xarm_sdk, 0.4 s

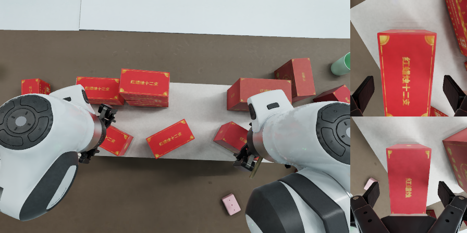R 490 -186 294, 0 0 -100, 87 -49 0, 88. L 503 188 257, 0 -1 -100, 89 -45 0, 88. Camera 473 13 876, 14 -3 -99, 1 -100 3
right.set_servo_cartesian([490.3, -185.9, 293.8, 180.0, -0.3, 60.7])
right.set_gripper_position(847)
left.set_servo_cartesian([503.3, 187.7, 257.1, 179.7, 0.2, 63.5])
left.set_gripper_position(850)

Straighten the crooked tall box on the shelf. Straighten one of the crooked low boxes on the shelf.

right.set_servo_cartesian([490.1, -186.1, 279.6, 180.0, -0.2, 60.6])
right.set_gripper_position(663)
left.set_servo_cartesian([502.0, 188.0, 240.8, 180.0, -0.1, 63.5])
left.set_gripper_position(717)
